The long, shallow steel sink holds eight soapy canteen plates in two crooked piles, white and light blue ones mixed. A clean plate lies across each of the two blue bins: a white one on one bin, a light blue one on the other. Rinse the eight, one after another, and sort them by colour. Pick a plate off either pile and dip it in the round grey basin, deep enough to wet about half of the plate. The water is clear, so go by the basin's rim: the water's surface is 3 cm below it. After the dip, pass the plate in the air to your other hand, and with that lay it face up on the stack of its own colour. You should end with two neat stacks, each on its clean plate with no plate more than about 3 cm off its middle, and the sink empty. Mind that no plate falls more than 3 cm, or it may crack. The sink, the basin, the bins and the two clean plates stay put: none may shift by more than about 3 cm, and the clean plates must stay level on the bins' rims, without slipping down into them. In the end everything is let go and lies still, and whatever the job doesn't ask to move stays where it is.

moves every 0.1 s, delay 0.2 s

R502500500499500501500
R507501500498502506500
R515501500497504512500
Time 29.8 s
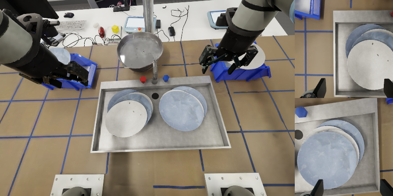C566 R562597312499599487600500492087 L440584296501599511600499505087

R525500502496507520500
R534496504496510528500
R543490507498513536500
R552482513502516541500
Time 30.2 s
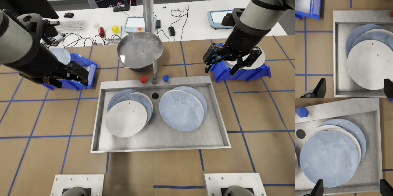C566 R566597313487598485599511489087 L440584296501599511600499505087

R561473520508520545500
R571463526515524546500
R580455531521527544500
R589450533525529540500
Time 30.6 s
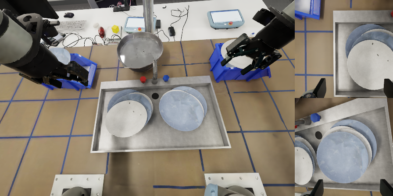C566 R579593316453587490586544476087 L440584296501599511600499505087

R593448532527530534500
R593450528527529528500
R584456522524526521500
R566466515519520514500
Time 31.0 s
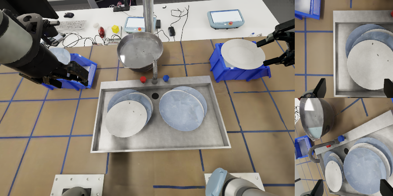C566 R599582324428566520560574470087 L440584296501599511600499505087

R545477509512514509500
R526486505507508505500
R514492502504504502500
R506496501
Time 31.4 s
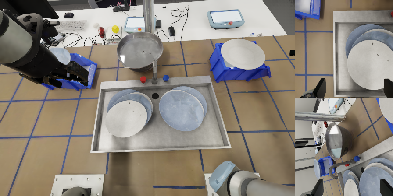C566 R614574328426553540546585473087 L440584296501599511600499505087

R503498500
hold
hold
hold
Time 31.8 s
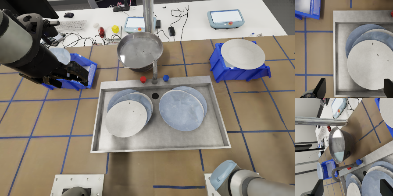C566 R616573328426552542545585474087 L440584296501599511600499505087

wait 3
L498507498499500498500
L493526492495498494500
L487554483489496486500
L483582472484493476500
L483605460481489466500
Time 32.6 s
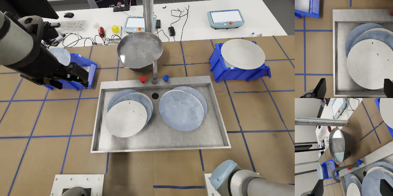C566 R616573328426552543545585474087 L439587295504600508600496505087

L488617451482484456500
L493592460487485463500
L500588459491480458500
L507580463497475454500
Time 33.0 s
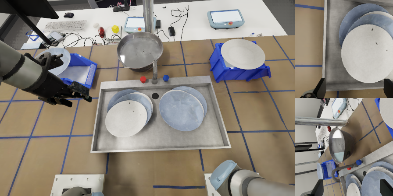C566 R616573328426552542545585474087 L435613286531595494594470517087

L513575468502469450500
L516565477507464450500
L516551488510462454500
L513537497511464462500
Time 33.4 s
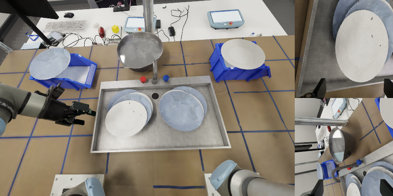C566 R616573328426552542545585474087 L437632277565576502571439536087

L508524502510471472500
L504514503507480482500
L502507503505488490500
L501504502503493495500
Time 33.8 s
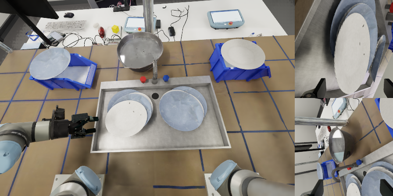C566 R616573328426552542545585474087 L440641275580552528537419545087

L500502501501497498500
hold
hold
hold
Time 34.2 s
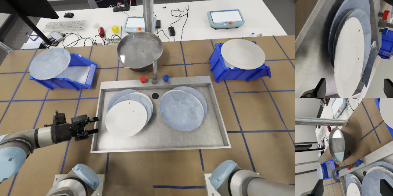C566 R616573328426552542545585474087 L440642276581548533531416545087

hold
L501503500500500500460
L501506499500500500460
L501509498500500500460
L501511498
